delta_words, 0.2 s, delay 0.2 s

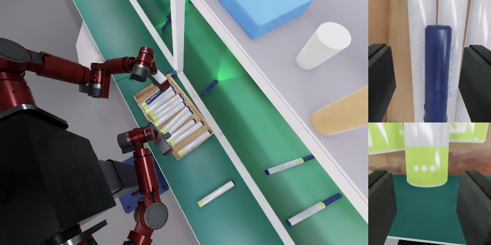R -92 890 165, 7 100 6, 61 0 -79, 38. L -120 849 464, 5 100 5, 69 0 -72, 39. Camera 940, 2 96 29, 100 -2 0

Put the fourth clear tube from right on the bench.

R right 1 down 8 away 1 tipaway 0 open 1 L right 0 close 1
